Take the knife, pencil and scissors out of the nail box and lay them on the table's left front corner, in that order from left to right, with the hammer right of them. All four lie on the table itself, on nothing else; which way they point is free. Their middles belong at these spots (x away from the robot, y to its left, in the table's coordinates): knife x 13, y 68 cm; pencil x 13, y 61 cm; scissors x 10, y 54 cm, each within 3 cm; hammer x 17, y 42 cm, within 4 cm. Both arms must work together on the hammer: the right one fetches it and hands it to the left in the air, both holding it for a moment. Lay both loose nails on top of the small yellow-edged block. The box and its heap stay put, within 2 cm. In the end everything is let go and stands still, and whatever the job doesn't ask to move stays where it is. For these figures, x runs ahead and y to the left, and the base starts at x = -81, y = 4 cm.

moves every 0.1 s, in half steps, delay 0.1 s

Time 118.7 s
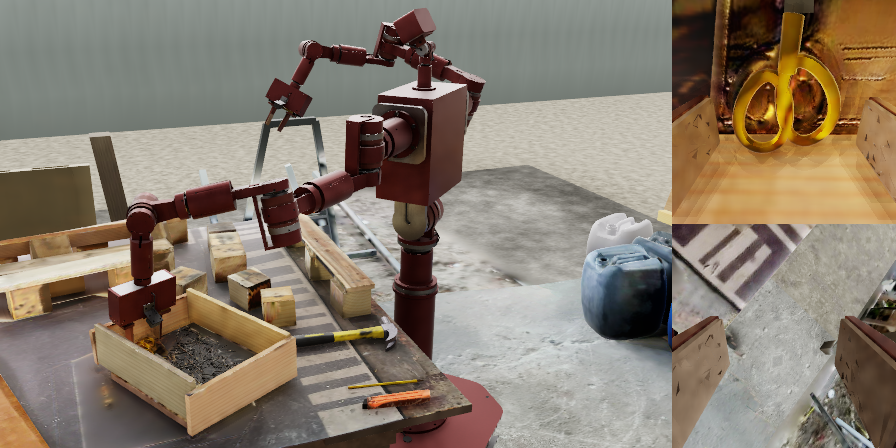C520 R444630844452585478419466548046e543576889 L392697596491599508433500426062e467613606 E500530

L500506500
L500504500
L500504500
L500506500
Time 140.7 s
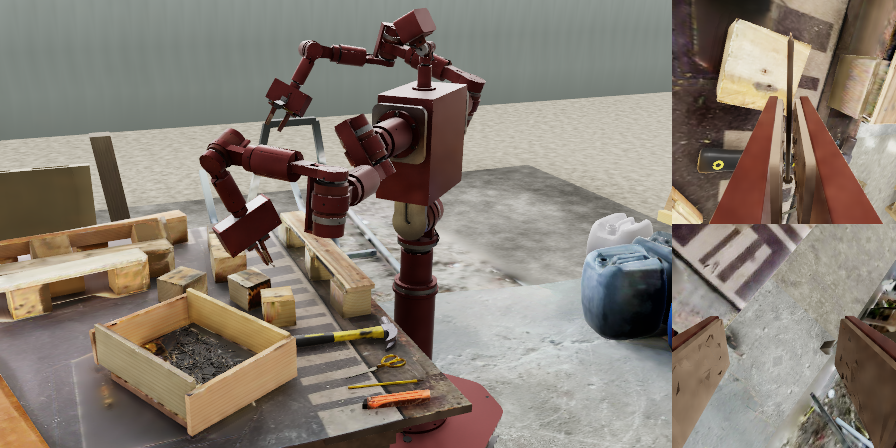C520 R444630844452585478419466548046e543576889 L463666642540588525576453545003e497602592 E500530

L525496514501502493498e500494500
L504500503
hold
hold
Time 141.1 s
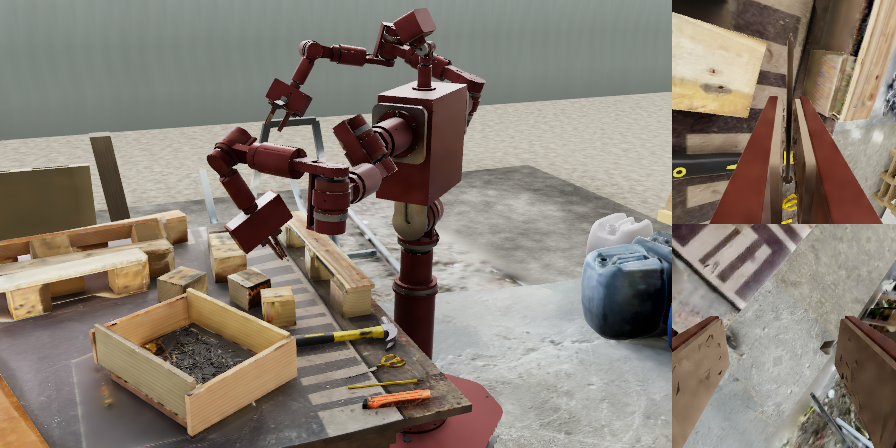C520 R444630844452585478419466548046e543576889 L466665644543587525575450544003e496601592 E500530

hold
L496526502e494500501
L488584507e480502506
L491628505e469504510
L500608500e475506509
L504546498e488504504
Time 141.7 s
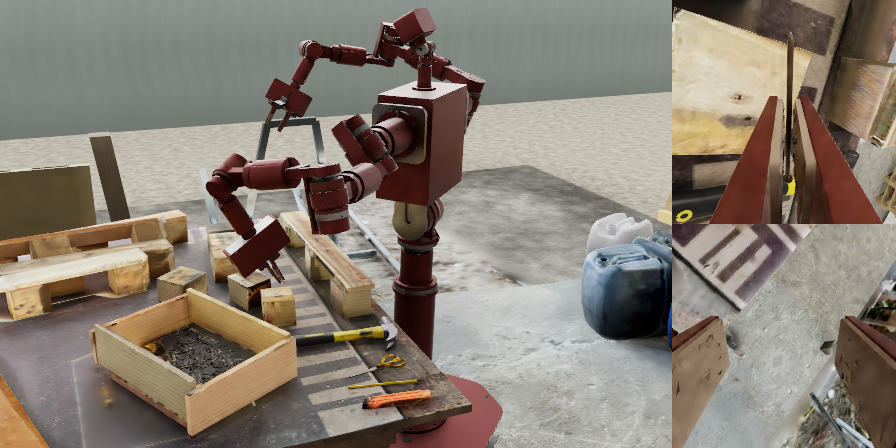C520 R444630844452585478419466548046e543576889 L465686644543587525574450545003e494601593 E500530

L500508500
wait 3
L502502499
L502504499
L500506500
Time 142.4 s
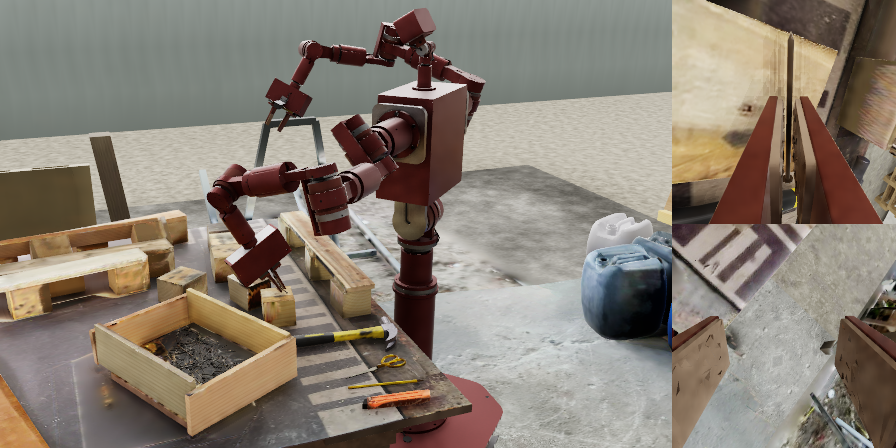C520 R444630844452585478419466548046e543576889 L465687644543587525574450545003e493601593 E500530

L500506500
L500504500
L500504500
hold
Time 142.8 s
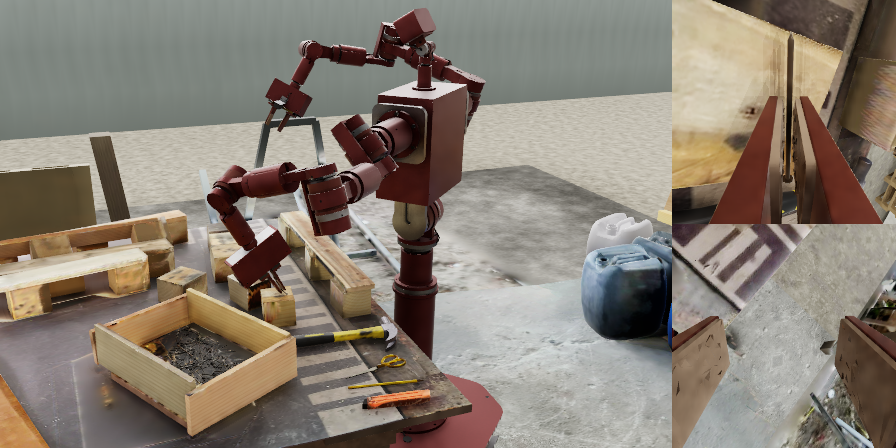C520 R444630844452585478419466548046e543576889 L465688644543587525575451545003e492601593 E500530

L500504500
L500504500
L500504500
hold
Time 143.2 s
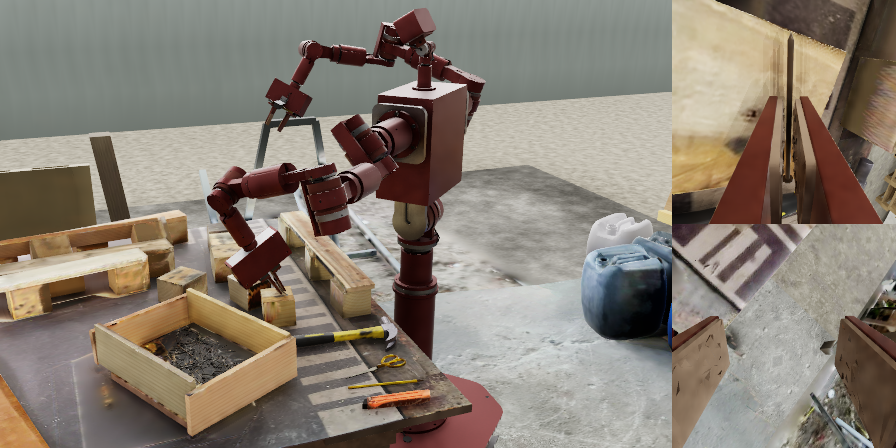C520 R444630844452585478419466548046e543576889 L465688644543587525575450544003e492601593 E500530

L500504500
L500504500
L500504500
L500500500
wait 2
L500498500
L500496500
hold
L500498500
L500496500
L500496500500500500514
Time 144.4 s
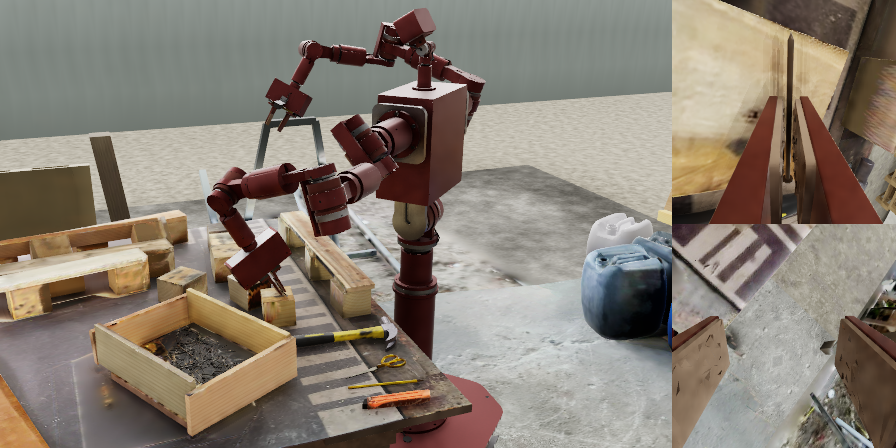C520 R444630844452585478419466548046e543576889 L465688644543587525575450544003e492601593 E500530

L500498500500500500507
hold
hold
hold
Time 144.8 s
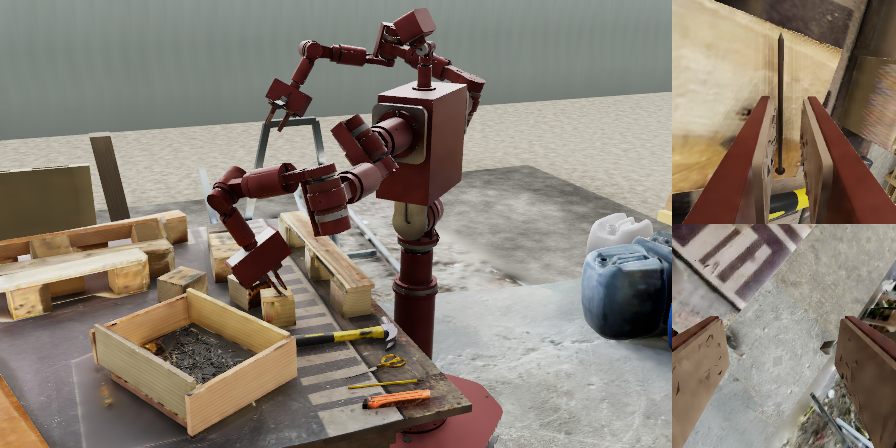C520 R444630844452585478419466548046e543576889 L465688644543587525575450544010e492601593 E500530

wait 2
L500488500
L502476499
L500460500
L500446500
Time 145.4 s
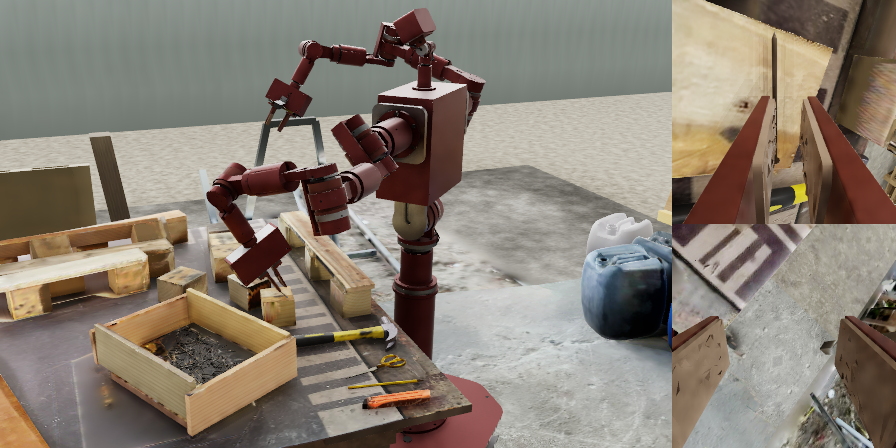C520 R444630844452585478419466548046e543576889 L465683644543587525575450544010e493601593 E500530

L500432500500500500510
L498422501500500500510
L498452501
L501490502
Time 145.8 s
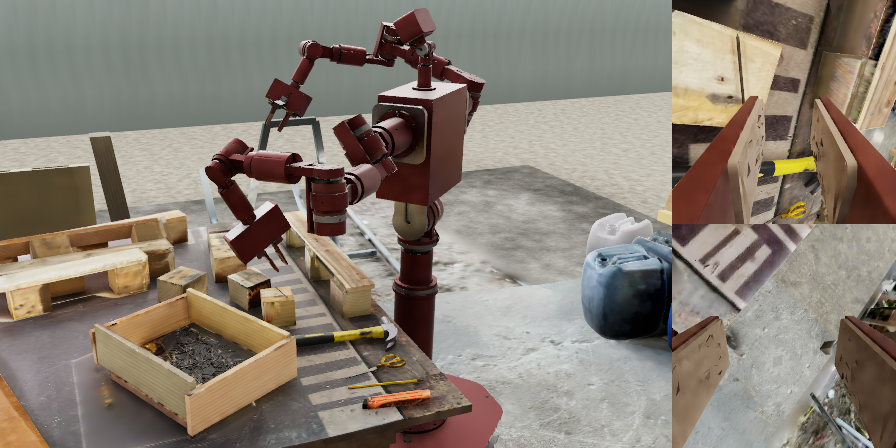C520 R444630844452585478419466548046e543576889 L465670644543587524575451545019e495602592 E500530

hold
hold
L482502491500500504500e498502501
L437506466495496516500e490508503
L385510432490492528500e482516505
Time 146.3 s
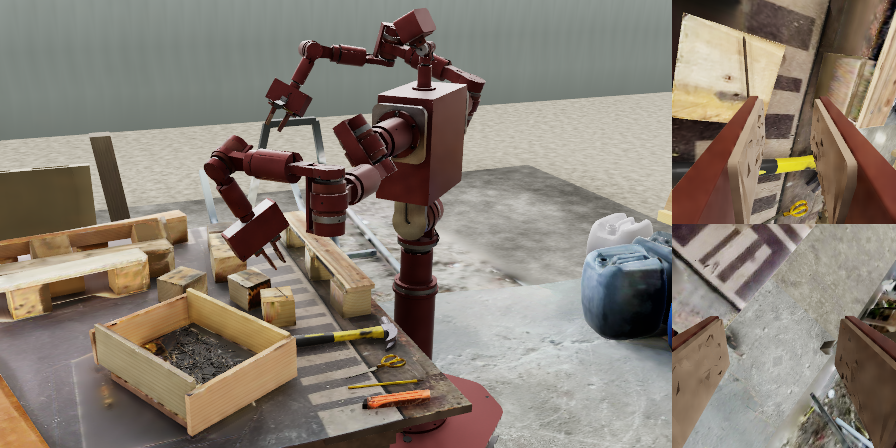C520 R444630844452585478419466548046e543576889 L459671641538589524576455546019e494603593 E500530

L350508401486488537500e474524507
L342502373479486538500e471528509
L355494355476484535500e469528510
L385494351476482526500e469526510
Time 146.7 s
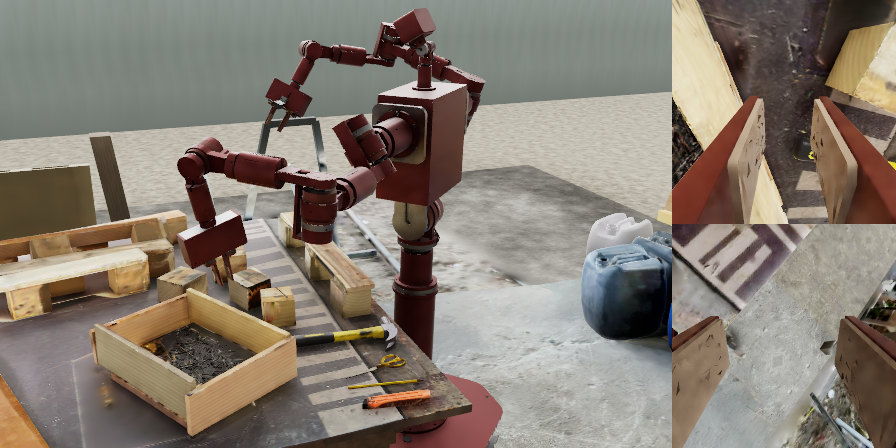C520 R444630844452585478419466548046e543576889 L427671614511599512580484558019e489608594 E500530

L422494365478484518500e473522510
L451498390483486511500e479516507
L474498434489492506500e487512505
L491500478e494506501
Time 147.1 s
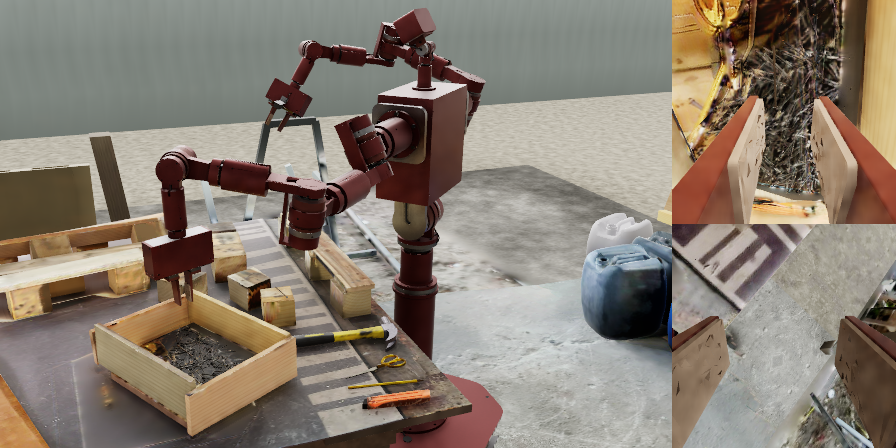C520 R444630844452585478419466548046e543576889 L415670591500600500574500567019e485611596 E500530

hold
hold
hold
hold
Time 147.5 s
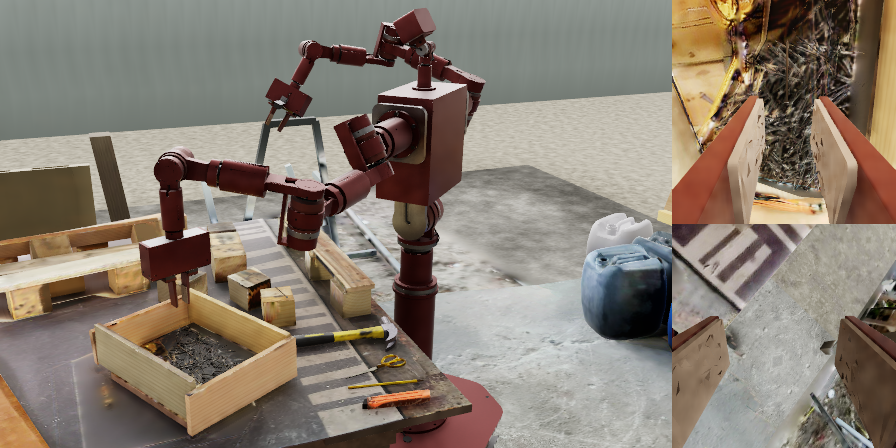C520 R444630844452585478419466548046e543576889 L415670591500600499575500567019e485611596 E500530

L498512501e502498499
L493542504e502494499
L491578505e502490499
L497600504e502488499
L508604498e500488500
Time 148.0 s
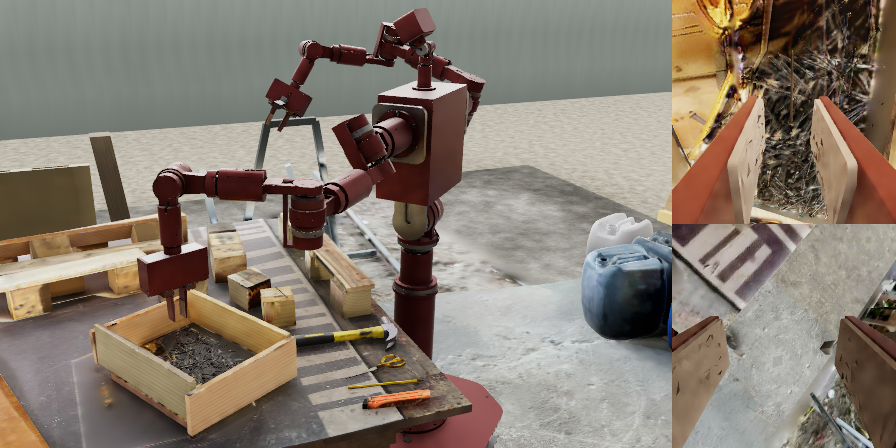C520 R444630844452585478419466548046e543576889 L413685592500600500575501566019e484610596 E500530

L514590493e500490500
L514558493e500494500
L507524496e500498500
L502504499
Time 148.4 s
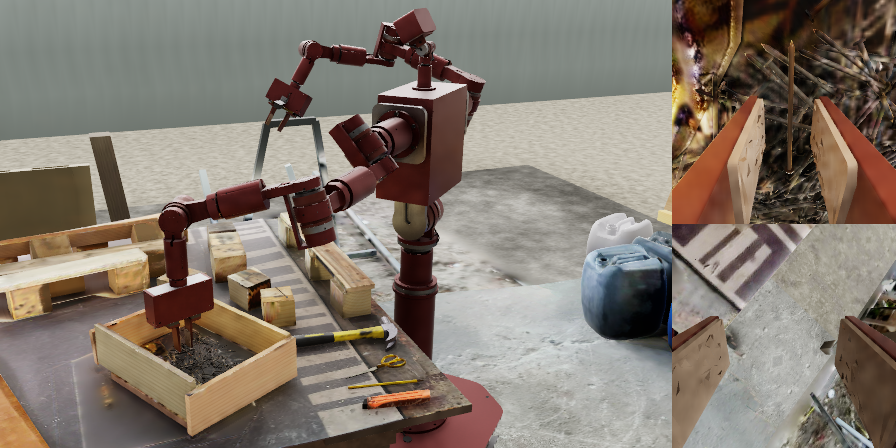C520 R444630844452585478419466548046e543576889 L415698591500600499575500566019e484609596 E500530

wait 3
L500502500
L500504500
L500506500
L500506500
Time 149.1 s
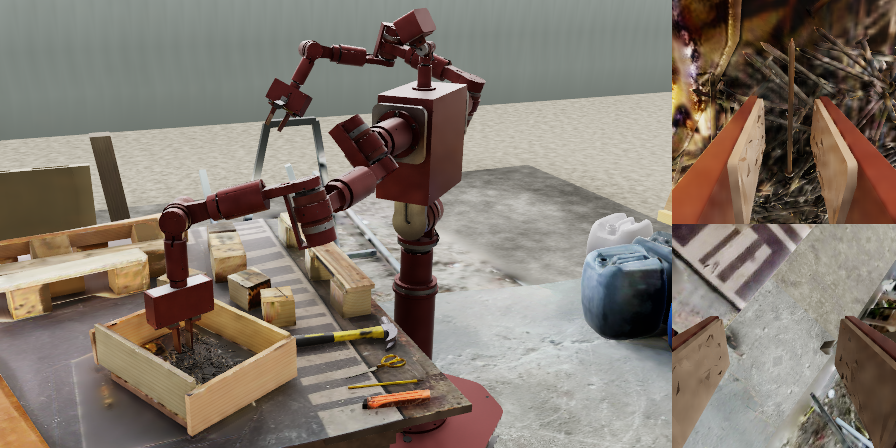C520 R444630844452585478419466548046e543576889 L415698591500600499575501566019e484609596 E500530

hold
L500502500
L500504500
L500504500
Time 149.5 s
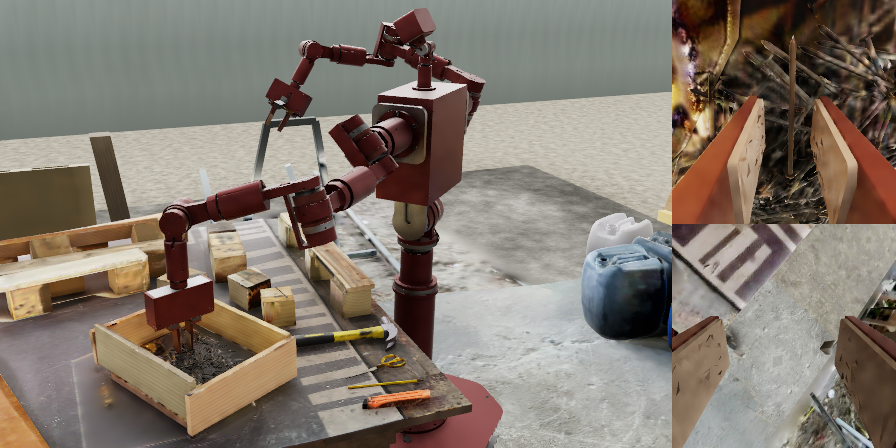C520 R444630844452585478419466548046e543576889 L415699590500600499575501567019e484609596 E500530

L500504500
L500504500
L500504500
L500504500
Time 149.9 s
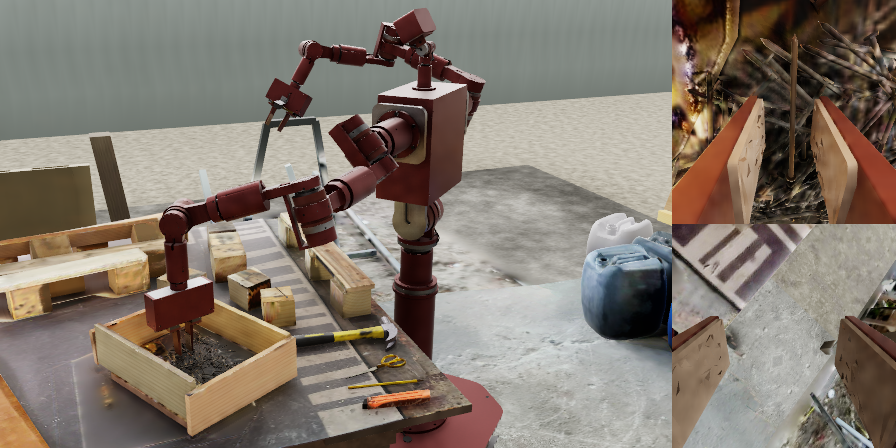C520 R444630844452585478419466548046e543576889 L415699590500600499575501567019e484609596 E500530

L500504500
L500504500
L500504500
L500500500
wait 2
L500498500
L500496500
hold
L502498499500500500480
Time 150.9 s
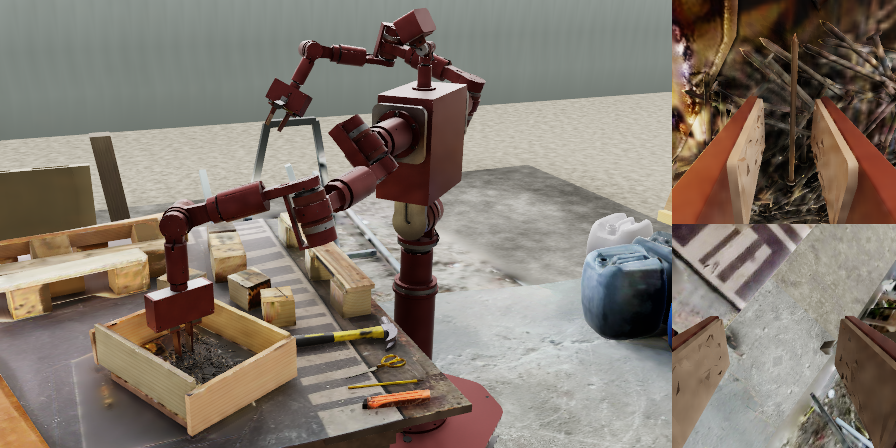C520 R444630844452585478419466548046e543576889 L415700590500600499575501566020e484609596 E500530

L502500499500500500480
hold
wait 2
L500488500
L500476500
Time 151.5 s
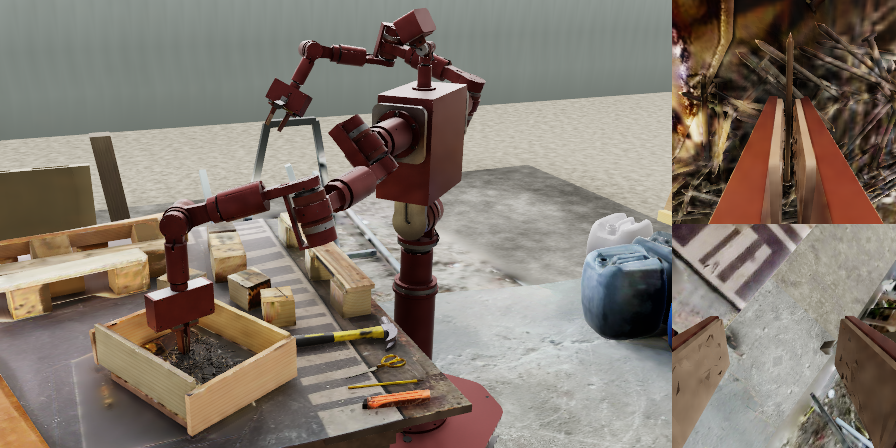C520 R444630844452585478419466548046e543576889 L416699591501600499575500566003e485609596 E500530

L500458500
L500442500
L498426501
L498416501
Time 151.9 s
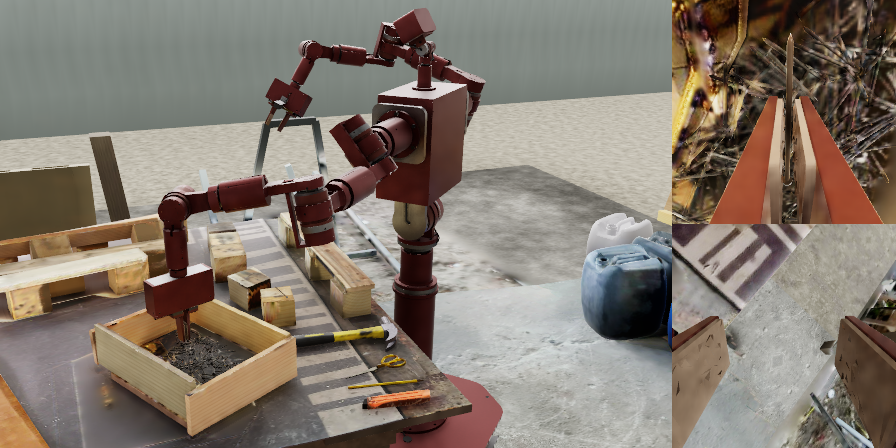C520 R444630844452585478419466548046e543576889 L416687591501600499575500566003e486609595 E500530

L498410501
L497410499
L498450501
L498488501
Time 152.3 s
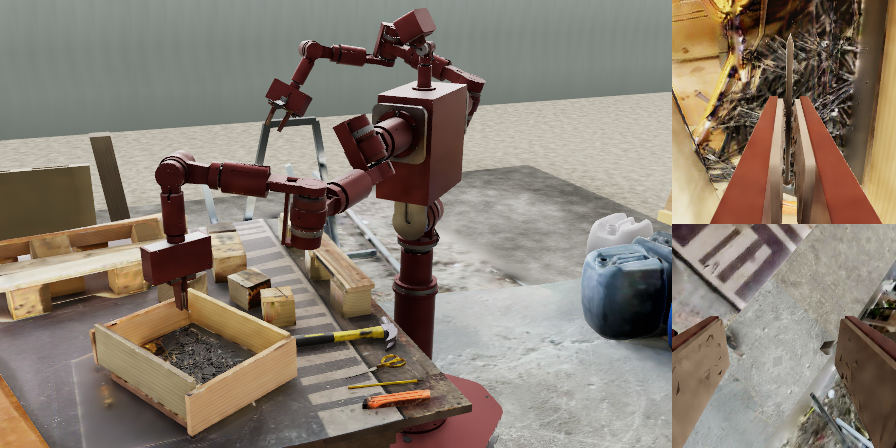C520 R444630844452585478419466548046e543576889 L416671590500600499575500567003e486611595 E500530

hold
hold
L504500516504502498498e500500500
L518500551511504494498e505496497
L542500596519508488498e512492496
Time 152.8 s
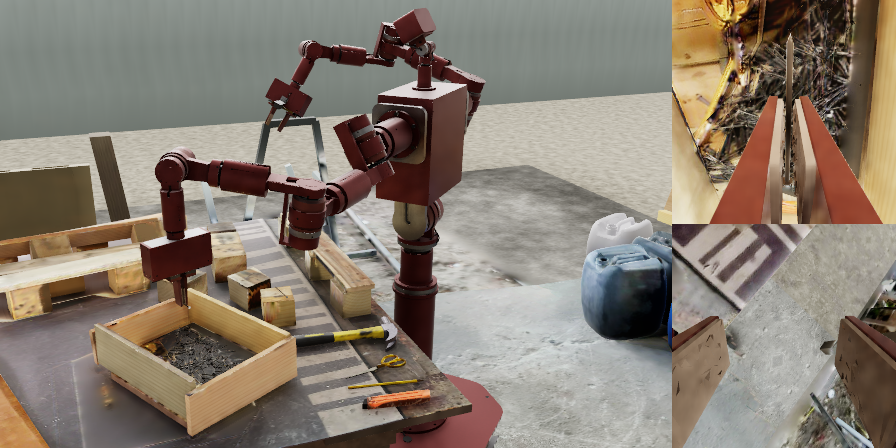C520 R444630844452585478419466548046e543576889 L417671596502600503576497565003e486611595 E500530

L569498631524512481498e515488494
L598492643524514473498e519486492
L621488639523518467498e519484492
L636482625522518464498e519484492
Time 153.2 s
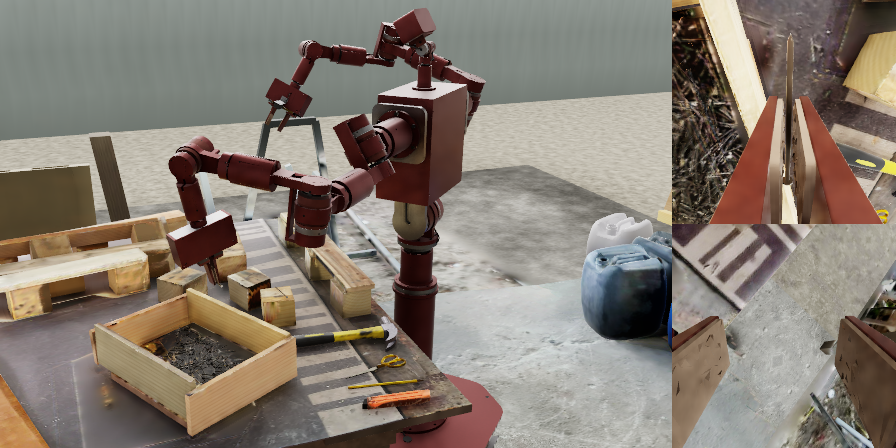C520 R444630844452585478419466548046e543576889 L436669626521596520579471554003e489608594 E500530

L634480599515516465498e518486495
L611480568510512472498e513490495
L568486539507508483498e508494498
L525494514502504492498e502496499
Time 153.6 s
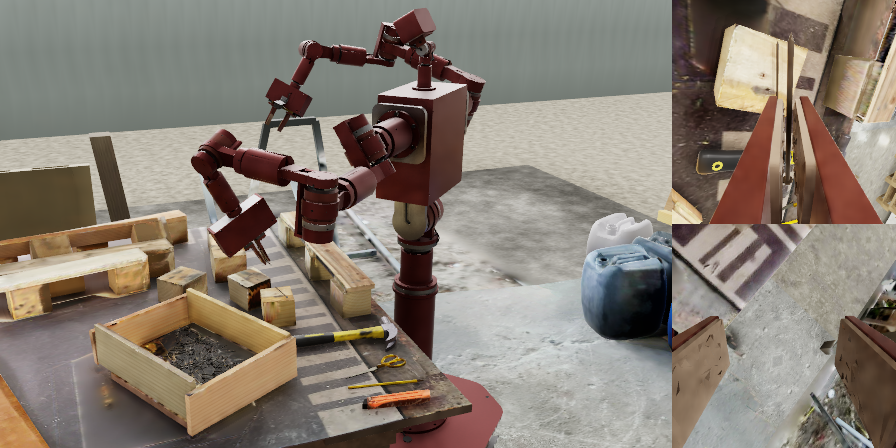C520 R444630844452585478419466548046e543576889 L459666642543587525575450544003e492606593 E500530

L505498502
hold
hold
hold
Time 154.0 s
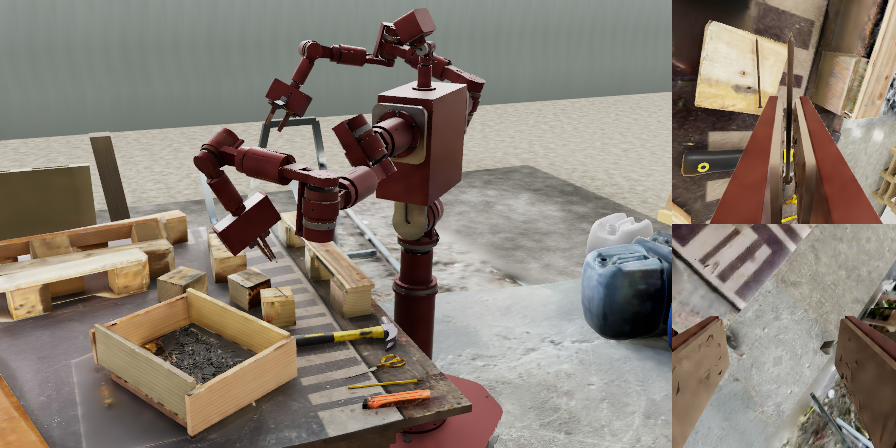C520 R444630844452585478419466548046e543576889 L460665641543587525575450544003e491605593 E500530

L496526505e498496501
L490586507e491494505
L496630502e486494507
L506608494e489496506
L506544494e498498501
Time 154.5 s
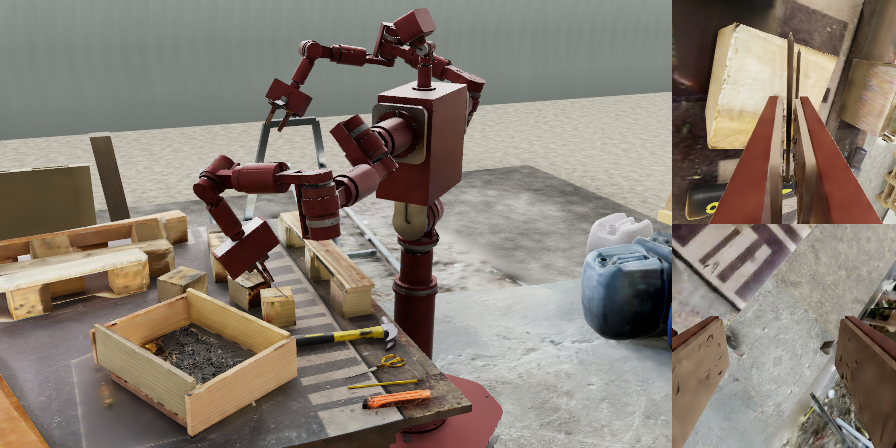C520 R444630844452585478419466548046e543576889 L459686642544586525574450544003e490604594 E500530

L501508497
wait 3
L500502500
L500504500
L500504500
L500504500
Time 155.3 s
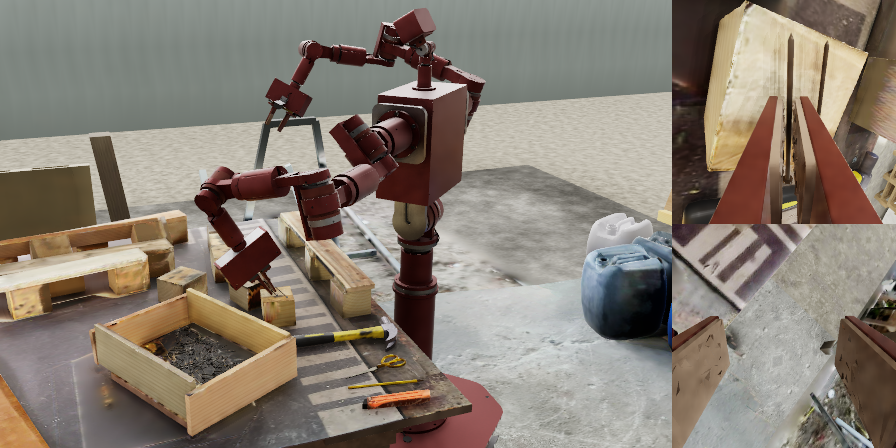C520 R444630844452585478419466548046e543576889 L459687641544586525574450544003e489604594 E500530

L500504500
L500504500
L500504500
L500504500
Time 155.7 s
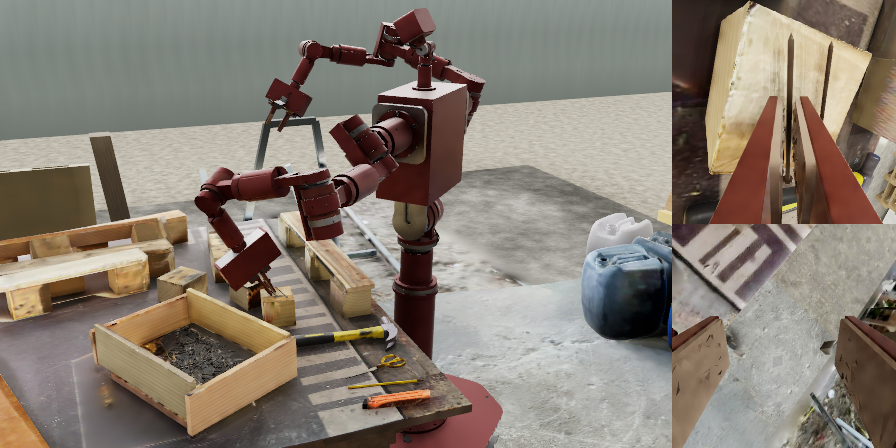C520 R444630844452585478419466548046e543576889 L459688641544587525574450544003e489604594 E500530

L500504500
L500504500
L500504500
L500504500
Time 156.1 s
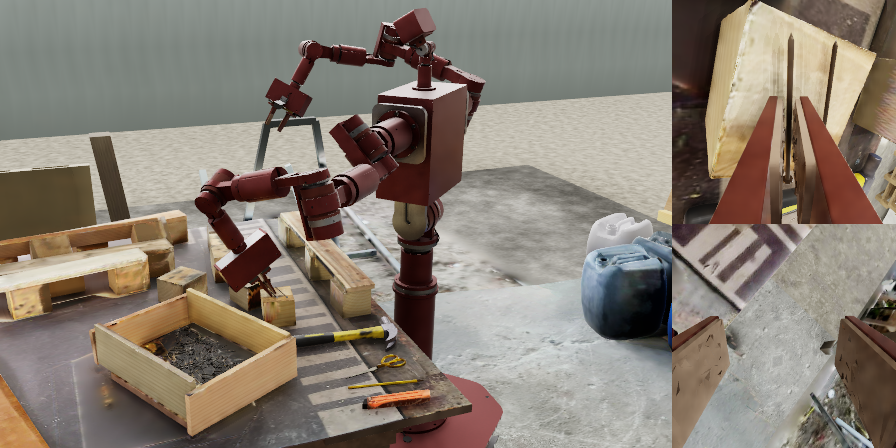C520 R444630844452585478419466548046e543576889 L459689641544586525574450544003e489604594 E500530

L500504500
L500500500
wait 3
L500498500
L500496500
L500498500500500500514
L500500500500500500507
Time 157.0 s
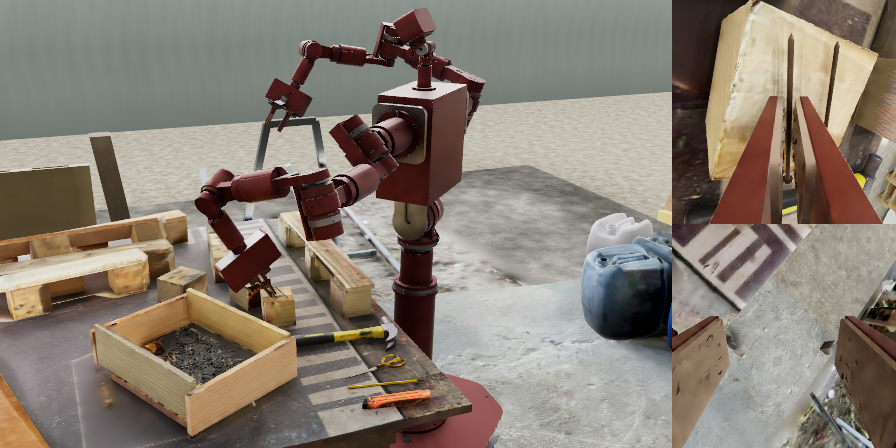C520 R444630844452585478419466548046e543576889 L460688642544586525575449543010e489604594 E500530

hold
hold
hold
hold
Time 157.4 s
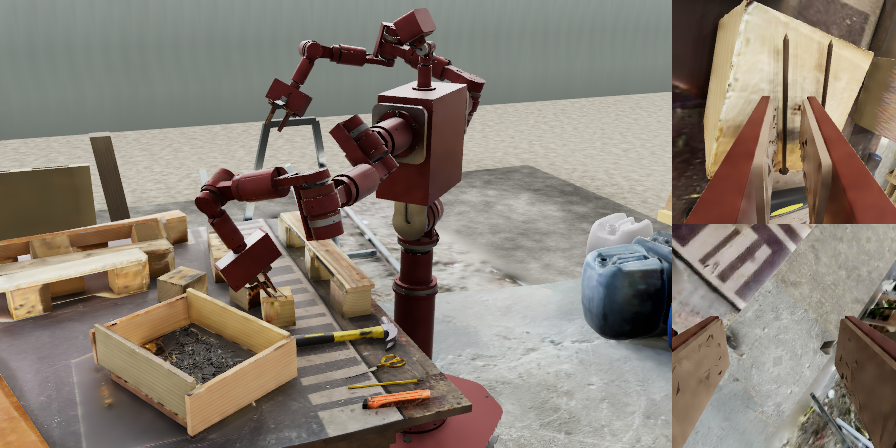C520 R444630844452585478419466548046e543576889 L459688641544586525575450544009e489604594 E500530

hold
L500488500
L500476500
L500462500
L500452500
L500442500500500500521
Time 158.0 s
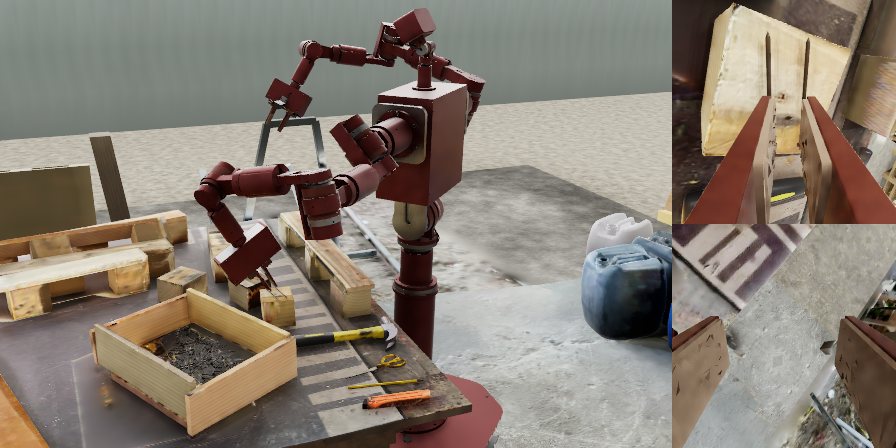C520 R444630844452585478419466548046e543576889 L460682641544586525574450544009e490604594 E500530

L498434501500500500521
L498430501500500500505
L498430501
L498462501
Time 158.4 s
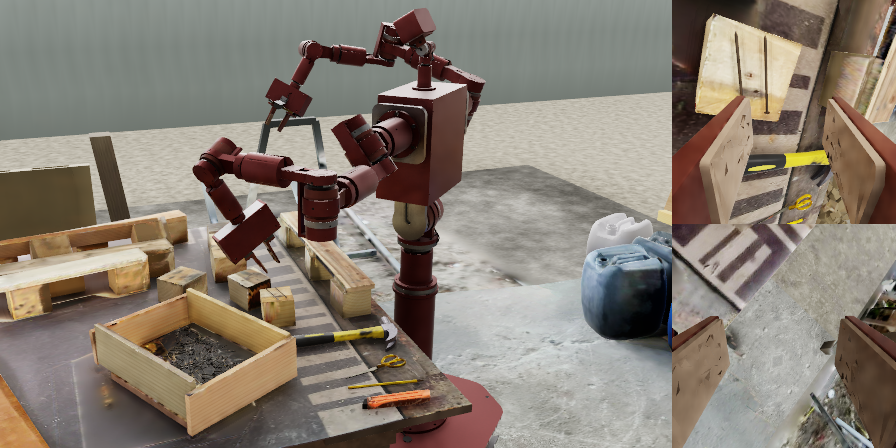C520 R444630844452585478419466548046e543576889 L460667641544586524574450545030e491605593 E500530

L498490501
hold
hold
hold
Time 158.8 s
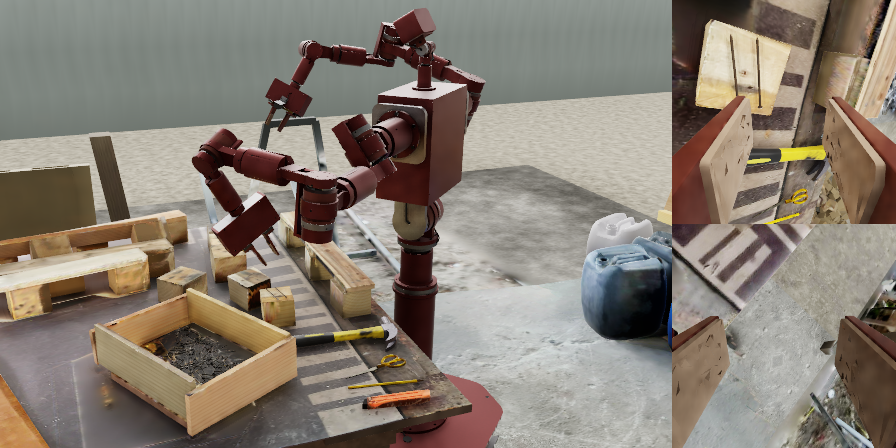C520 R444630844452585478419466548046e543576889 L459665641544586524574450545030e491606593 E500530

hold
hold
hold
hold
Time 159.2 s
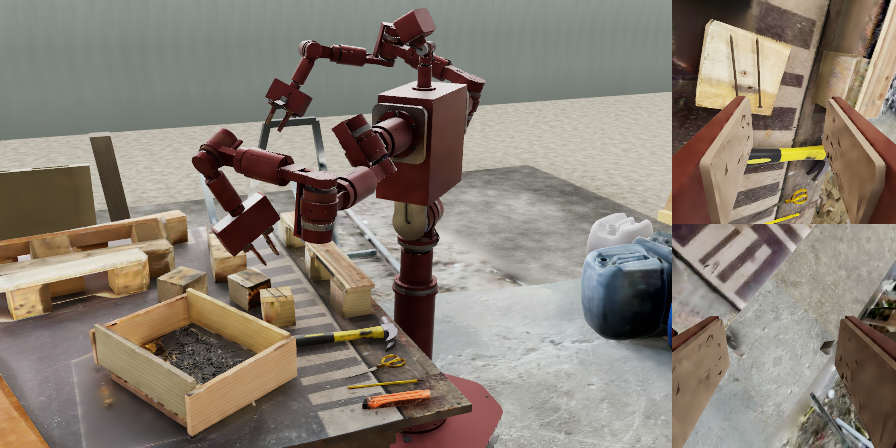C520 R444630844452585478419466548046e543576889 L459665641544586524574450545030e491606593 E500530

hold
hold
hold
hold
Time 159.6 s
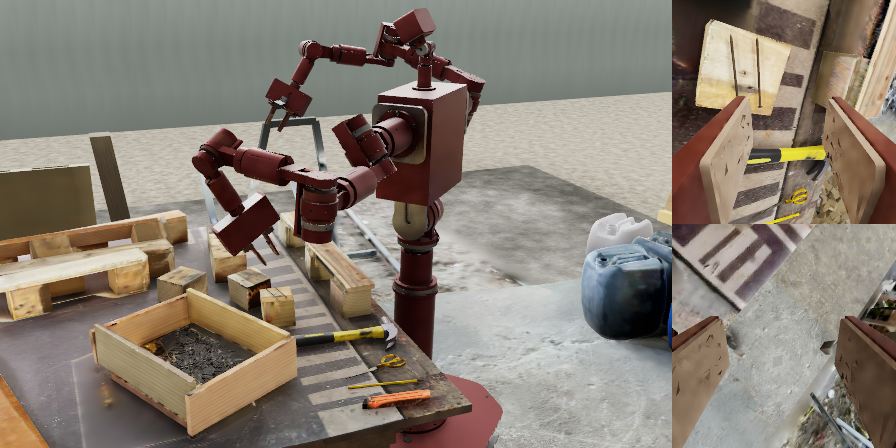C520 R444630844452585478419466548046e543576889 L459665641544586524574450545030e491606593 E500530

hold
hold
hold
hold
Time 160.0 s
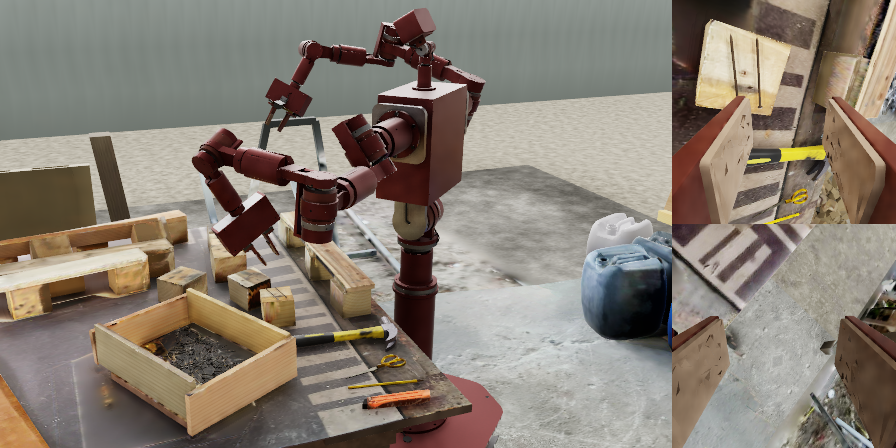C520 R444630844452585478419466548046e543576889 L459665641544586524574450545030e491606593 E500530

done
